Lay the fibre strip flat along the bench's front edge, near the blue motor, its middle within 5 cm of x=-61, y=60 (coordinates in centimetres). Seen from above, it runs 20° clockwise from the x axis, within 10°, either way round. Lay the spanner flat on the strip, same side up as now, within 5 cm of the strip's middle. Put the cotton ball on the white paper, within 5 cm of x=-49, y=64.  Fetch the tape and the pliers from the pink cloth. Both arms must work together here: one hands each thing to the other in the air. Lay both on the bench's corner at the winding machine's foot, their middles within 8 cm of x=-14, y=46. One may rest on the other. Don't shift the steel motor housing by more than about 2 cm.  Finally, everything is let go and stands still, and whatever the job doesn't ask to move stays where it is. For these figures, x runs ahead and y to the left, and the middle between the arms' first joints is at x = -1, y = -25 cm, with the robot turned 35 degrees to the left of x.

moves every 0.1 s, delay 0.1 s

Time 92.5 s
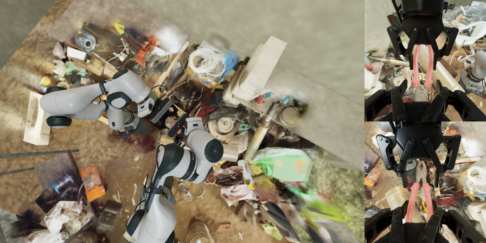C581 R500695268469591526564500577059e470677154 L494695274556567452436499423072e342687295

L502504492
L501503493
L500502494
L499501495
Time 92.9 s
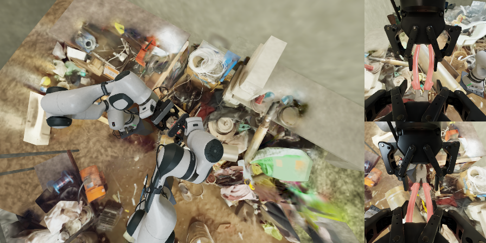C581 R500695268469591526564500577059e470677154 L495696273556567452436499423072e342687295

L499501495
L498500495
L498500495
L498500495
L498500496
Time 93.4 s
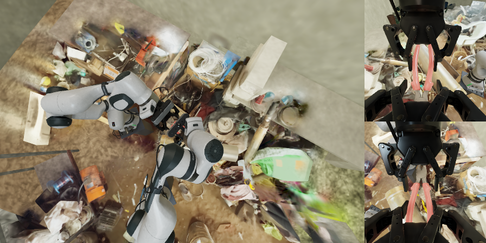C581 R500695268469591526564500577059e470677154 L495696272556567452436499423072e342687296

L498500498
hold
hold
L499499502
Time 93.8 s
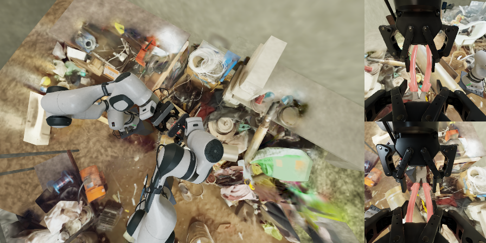C581 R500695268469591526564500577059e470677154 L495697271556567452435499424072e342687296

L499499502
hold
hold
hold
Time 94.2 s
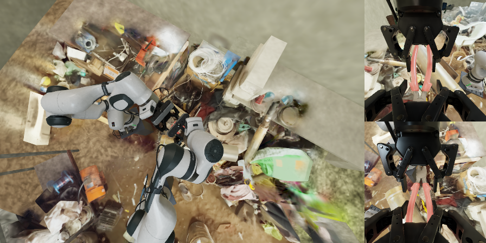C581 R500695268469591526564500577059e470677154 L495696271556567451435499424072e342687296

hold
L499501500500500500460
L499501500500500500460
L499501500500500500460
L500501500500500500460
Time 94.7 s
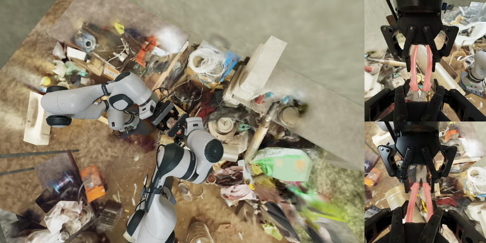C581 R500695268469592526564500577059e470677154 L495696272557567451436499423057e342687296

L499501498500500501460
L499501498500500501460
L499501498500500501460
L499501498
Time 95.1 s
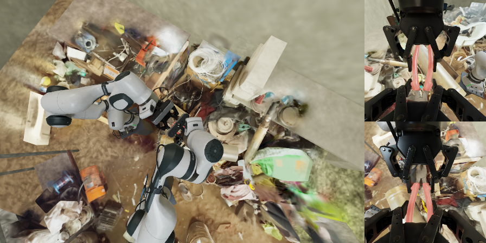C581 R500695268469592525564500577059e470677154 L495696272557567452436499423053e342687297

L499501498
L499501498
L499501498
L499501498
L499501498
L499501498
L499501498
L499501498
L499501498
L499501498
L499501498
L499501498
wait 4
R501499501501501500530
R501499502501501500530
R501499502501501500530
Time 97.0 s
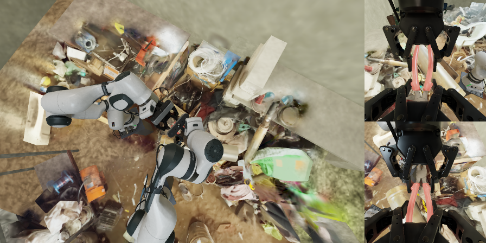C581 R500695268469592525564501577063e470677154 L495697271556567451436498423053e342687296

R500499500500500500523 L501498501
R499500499500500500513 L502496505
R498502496 L504493508500499497490
R497503496 L505491510500498497490
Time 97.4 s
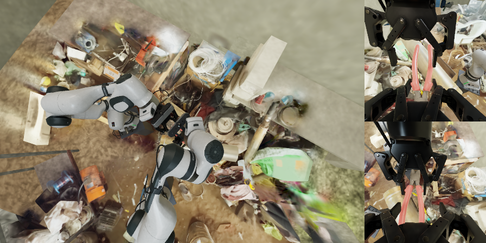C581 R501694269470591528564498576089e470677154 L493699269554569451435497424053e342687296

R497503496 L505491510500498497490
R497503496 L505492508500499497490
R497503496 L504493506501499497490
R497503496 L503496503
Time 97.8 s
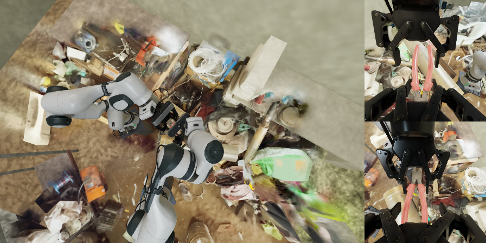C581 R500694269470591527564498576089e470677154 L494697271555568451436497423053e342687296

R498503497 L502499501
R498502498
R499500498
R500497498
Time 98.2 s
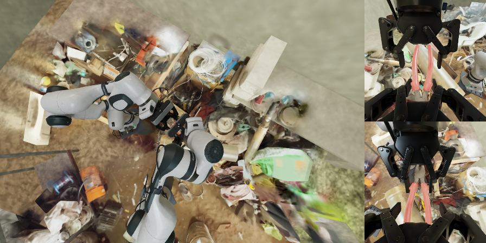C581 R500695268469591526564500577089e470677154 L494696271556567452436498423053e342687296

R503491497 L499502502
R505484495 L498502505
R510477492 L492505518500499501490
R515472490500501500500 L485508530501499501490
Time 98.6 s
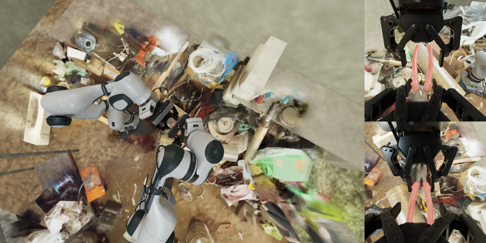C581 R500694266469592525564500577089e470677154 L495696272557567452436499423053e341687296

R519475489500502499500 L478511540501498502490
R522479491 L472514543501499503490
R522483492499502499500 L469515543501499503490
R517488497 L474513530
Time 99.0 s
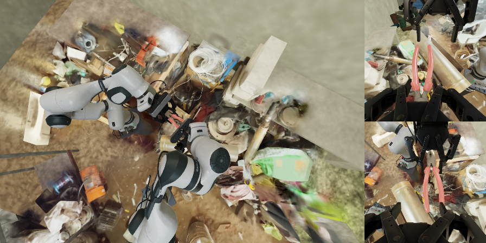C581 R504688261470592525565500576089e471678155 L491698284558568455438501421053e339689296

R519492495499502499500 L474514529500500503490
R521495493 L474515530500500503490
R525496488499503499500 L472516535500500504490
R522496490 L476514528500500503490
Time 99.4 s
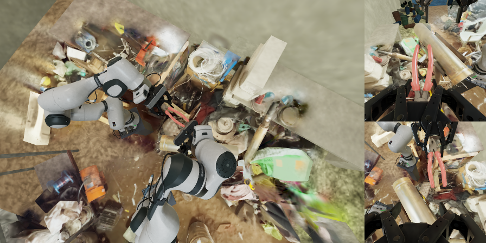C581 R509686257471593524568502574089e472678156 L485701296558570458440501420053e335692296

R523498487499502498500 L475513529500500503490
R524499485498502497500 L474514530500500503490
R527500482498502496500 L472515535500500504490
R522499485498502497500 L476513527499501503490
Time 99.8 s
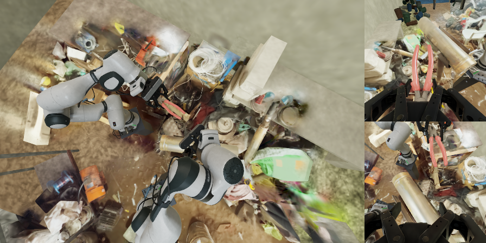C581 R515687253473593524570502571089e473678155 L480703305557571460442501419053e333693295

R523499483499502497500 L475515527499501503490
R523499481498502497500 L474517526499501503490
R526500478498502497500 L471520530500501503490
R521499482499501497500 L476517522
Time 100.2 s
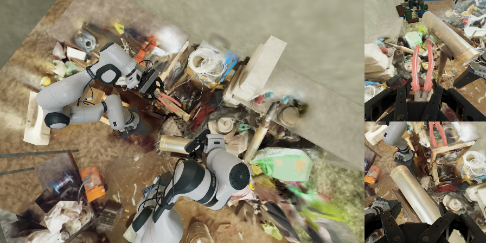C581 R522687248476595522573503568089e474678154 L474706317557573462443501418053e331695295

R522500482499502497500 L473519520
R522501481499502497500 L471523519499501502490
R524502478498502497500 L467527521
R519501482 L472523515
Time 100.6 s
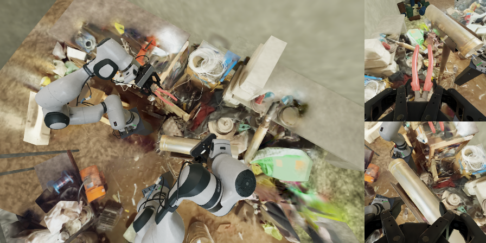C581 R527688243479595521575502566089e474678153 L468710325557574463444501417053e329697294

R520502481498501498500 L471524513
R521502480498502498500 L469527512498502501490
R524503477498502498500 L466531515498501502490
R520502482 L471526510
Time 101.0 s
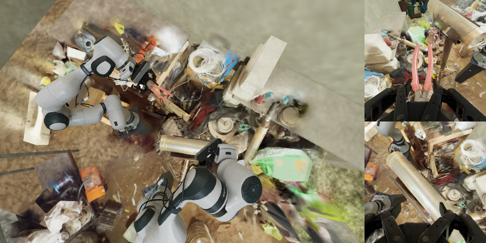C581 R534689237481596519577502563089e475678152 L460718333556574464445501416053e326700291

R520502481499502498500 L470526510
R521503481498502498500 L470527511
R524503478498502497500 L467530514
R519503482 L472525509498502501490
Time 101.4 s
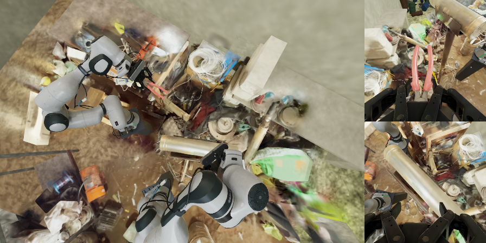C581 R539689232483597518579502561089e476678152 L453723339556575465446501416053e324703289

R520503482498502498500 L472526509
R521504481498502498500 L471527510e488516497
R524504478498502498500 L468530513e488515497
R521504482 L474524508497502500490
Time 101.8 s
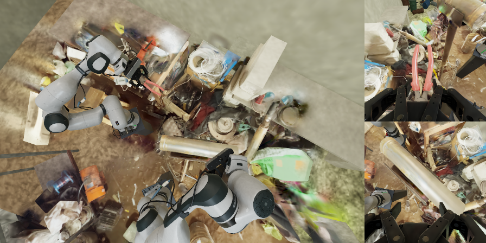C581 R545690227486598517581502558089e476678151 L445730346556575466447501415053e322705287

R522504482498502498500 L473524507497502500490
R523504482498502498500 L472526508498502500490
R525505480497502497500 L469529512498502501490
R522504484498501498500 L475524507498503500490
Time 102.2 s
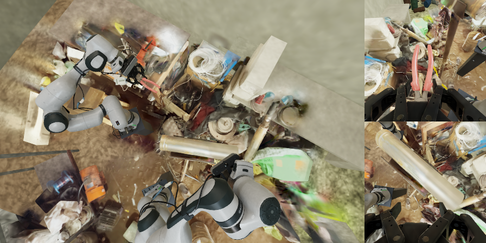C581 R551691220488598515584502555089e477678150 L437738354557576467449501414053e321708286

R523504484498502498500 L475524507497503500490
R525504483498502498500 L474525508497503500490
R528504480497502497500 L471529511497503501490
R524502485498501497500 L477524507497503501490
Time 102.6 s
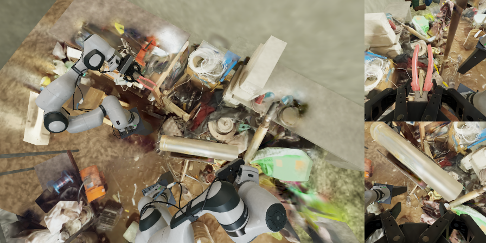C581 R557693214489599513585502552089e478678150 L429745360557576468450502414053e320709285

R525502485498502497500 L476525508497503501490
R526502486498502497500 L476526509497503501490
R530503483498503496500 L472530513497503501490
R527502487498502496500 L478524509497503501490
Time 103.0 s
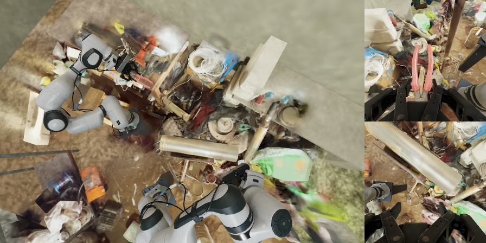C581 R562694209490599511587503549089e479678150 L421752366557576469450502413053e320710285

R528504489498502496500 L477524510497502501490
R529506490498502496500 L477525513498502501490
R533508489498503496500 L474528517498502501490
R529507492499502497500 L480523513498502501490
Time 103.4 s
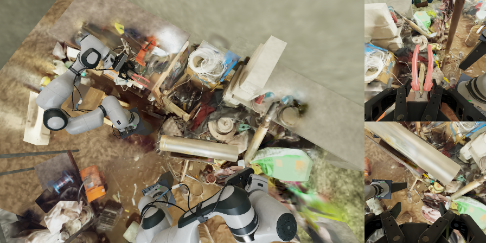C581 R566696205492599509589503546089e481679150 L415758370557576469451501413053e320710285

R529510492499502497500 L483527513498501500490
R530512493499502497500 L486531514499500500490
R532515492499503497500 L485538516499499500490
R526512494499502497500 L491530509
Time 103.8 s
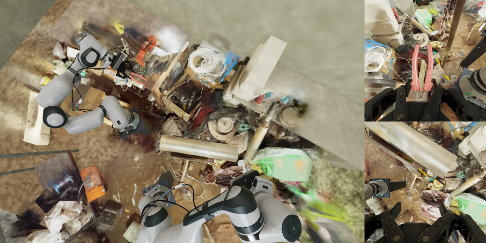C581 R573700201492599508591503542089e483679151 L407767377558576471453502412053e320709286

R526515494499502498500 L494533506499499500490e499500507
R526518494499502498500 L498538505499498500490e498501506
R529521493499503498500 L499545506500496499490
R525518495499502498500 L502538502
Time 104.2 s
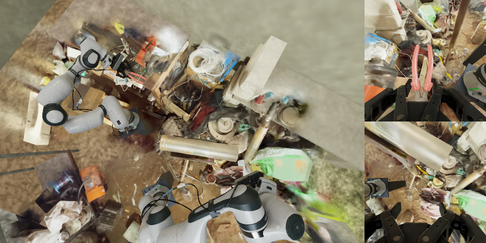C581 R579705199492599507592504539089e485680152 L403777382559577475458503409053e320709288

R525518494499502498500 L503539501499498499490
R526519495499502498500 L503541502500497499490
R528521493499503498500 L502546504500496499490
R524517495499502498500 L504539500
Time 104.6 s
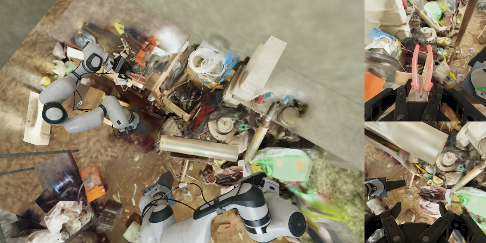C581 R584710197492600506593505536089e487681153 L401787385561577479463504407053e319709288

R525518494499502498500 L505540500499498499490
R526519495499502498500 L505542502500497499490
R528521494499503498500 L505547505500497499490
R524517495499502498500 L507539501
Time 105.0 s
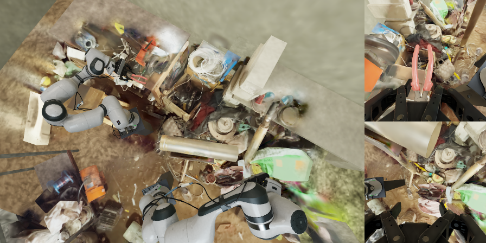C581 R590716194492600504595506532089e490682154 L399800389563576486470506405053e319709291

R525518495500502498500 L507540501499498499490
R526519495500503498500 L507541503500497499490
R529521494500503498500 L505547505500496499490
R524517497 L507537501
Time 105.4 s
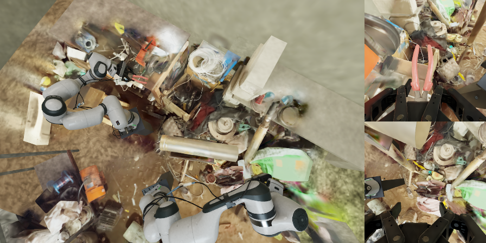C581 R595722191492600502596507528089e493684155 L397811392564576491477508403053e318709296

R528521496500503499500 L510538502499495499490
R531525496500504499500 L512539505500491499490
R529521497501504498500 L512534502499492500490
R533524496500504498500 L518531501498488500490
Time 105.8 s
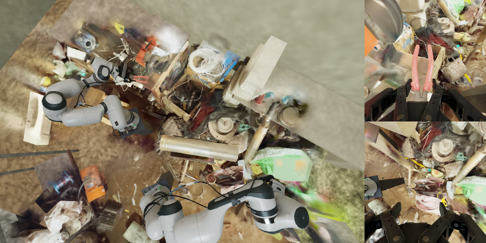C581 R601729188491600501597508524089e496686156 L397821396566575499486511402053e317710301

R535526496500505498500 L522526502497484500490e500501523
R529520499501504498500 L521520500497487501490e501500519
R531523499500504498500 L524519499496485500490
R532526500500504498500 L526519501496481500490
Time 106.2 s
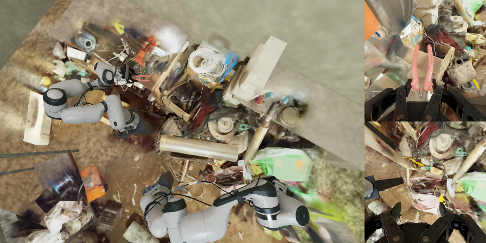C581 R607737185490600500597509520089e500688158 L399827400566575508499511401053e316711306

R533530501500504499500 L528521503497477500490
R533535502500505499500 L531523503496476501490
R533537503499504499500 L532524502496478501490
R531538505499504499500 L532524502495479501490
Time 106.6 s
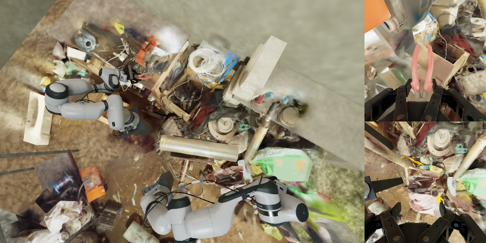C581 R612747183489599499598511517089e505692159 L404831404563574524523512403053e318711316

R530537506499504499500 L530524502495481501490
R528534507500504499500 L526522501496484501490
R524524508500503498500 L520517497496489501490
R522520508500503498500 L514515495496492501490
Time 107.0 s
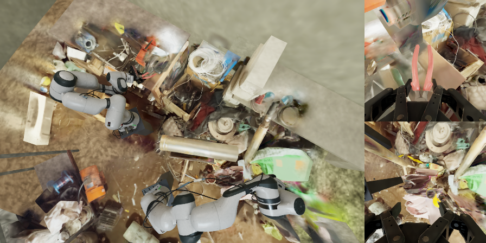C581 R618759182487599497598514514089e510697161 L411837408558574535541511409053e323711333

R520516509501503498500 L510513494496494500490
R519514510501503498500 L507512494497495500490
R518511510501503497500 L508511494497496500490
R517509510501503497500 L509510494497497499490
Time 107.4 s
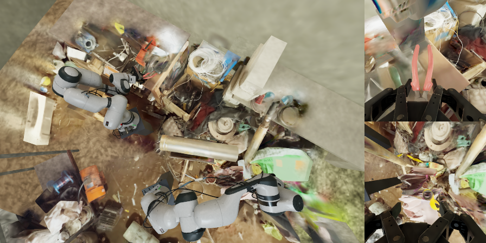C581 R620765182486599496598515513089e513700162 L412840409554575537545511412053e327712341

R516507510501503497500 L510509494497498499490
R515507510502502497500 L511508494497499498490
R516507509502502498500 L510508494498499498490
R515505509502502498500 L510508494498499498490
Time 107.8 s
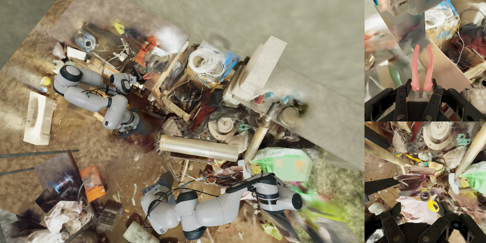C581 R622768182486599495598515512089e515701163 L412842409553576538547511412053e327712343

R514504509501502498500 L511508493
R513504509501502498500 L511507493
R512502510501502497500 L512506493
R511500510502502497500 L511505494
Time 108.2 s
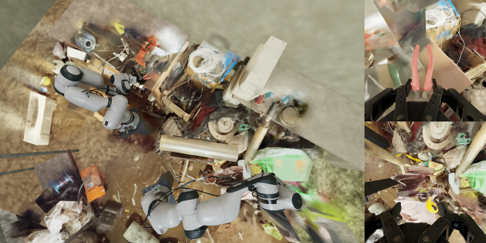C581 R623770181485599495598515511089e516702163 L412843409553575538548510413053e327713344

R511499510502502497500 L511505494
R510498510502502497500 L510504494
R510498510502502497500 L510504493
R510498510502502497500 L509503494
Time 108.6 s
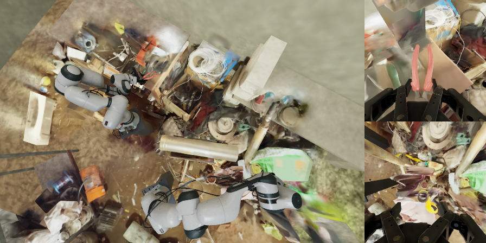C581 R623770182486599495598515511089e516703163 L413844408554575538547510413053e327714344

R509498508 L507502495
R507499505 L503501497
R504500502 L500500498
R502501501 L498500498
